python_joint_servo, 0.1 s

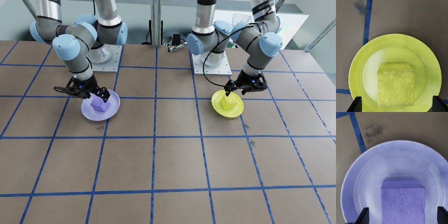R joints 82 -93 139 -139 -90 8, 378 -285 76, 0 0 -100, -27 -96 0, 87. L joints -61 -79 -140 -50 90 21, 351 414 108, 0 0 -100, 12 -99 0, 87. Camera 814 22 708, -50 6 -86, 2 100 6
right.servo_j([1.438, -1.623, 2.419, -2.419, -1.568, 0.147])
right.gripper.move(0.087)
left.servo_j([-1.064, -1.372, -2.450, -0.873, 1.571, 0.358])
left.gripper.move(0.087)

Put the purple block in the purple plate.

right.servo_j([1.439, -1.688, 2.387, -2.324, -1.568, 0.148])
right.gripper.move(0.088)
left.gripper.move(0.088)
